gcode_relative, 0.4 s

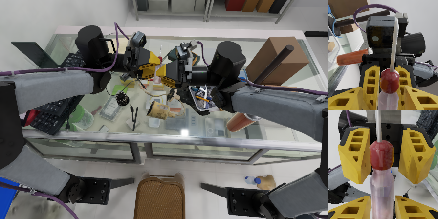R 337 39 241, 0 100 -1, 25 -1 -97, 21. L 371 53 245, -2 -100 -2, -22 -1 98, 38. Camera 67 4 585, 42 4 -91, 6 -100 -2

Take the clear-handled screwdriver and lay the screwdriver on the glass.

T1 G91 G1 X0.0 Y0.0 Z0.0 A0.0 B0.0 C0.0 S15.5
T2 G91 G1 X-0.1 Y0.5 Z-0.8 A0.0 B-0.1 C-0.2 S23.9
